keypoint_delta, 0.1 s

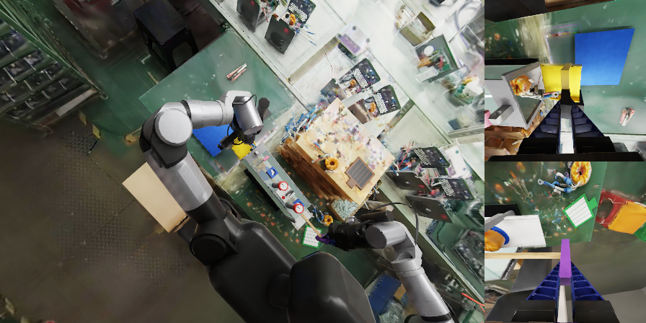R 501 817 -261, -16 95 -27, 63 -11 -77, 18. L 130 849 196, 5 100 -8, -63 9 77, 18. Camera 1058, 15 98 10, 99 -16 0

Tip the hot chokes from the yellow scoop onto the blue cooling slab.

R484502522509499491487504519 L500500500511498486489501514
